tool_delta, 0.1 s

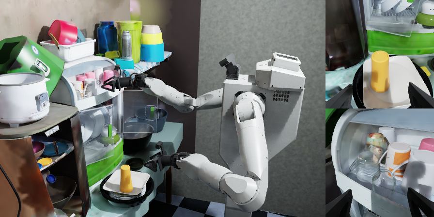R -326 456 1641, -99 12 -1, -1 -1 100, 71. L -74 817 1417, -88 26 40, 41 0 91, 70. Base. Head -7 36. Camera 1116, 0 34 94, 100 0 0

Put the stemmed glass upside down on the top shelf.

R500495492501500500501 L500500500500500500501 B500500500
